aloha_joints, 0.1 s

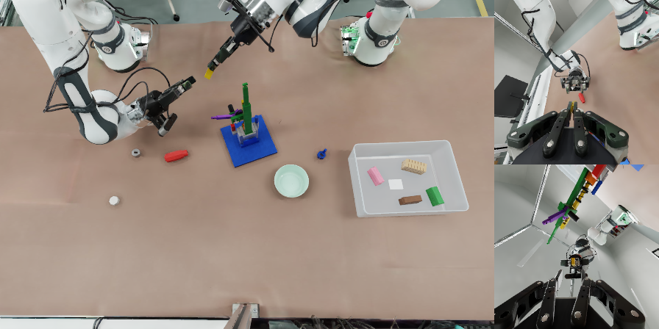R joints 21 29 -8 -138 96 61 -27, 322 -156 273, -25 87 43, -80 6 -59, 40. L joints -66 4 -5 -138 -23 198 66, 296 -77 316, 39 -71 -59, -80 5 -60, 4. Camera 871 50 1022, -35 -4 -94, 0 100 -4
[-1.152, 0.072, -0.082, -2.416, -0.407, 3.461, 1.151, 0.04, 0.370, 0.503, -0.142, -2.412, 1.670, 1.063, -0.463, 0.47]

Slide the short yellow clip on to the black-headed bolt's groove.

[-1.150, 0.056, -0.082, -2.429, -0.399, 3.454, 1.145, 0.00, 0.370, 0.502, -0.142, -2.412, 1.670, 1.064, -0.463, 0.47]
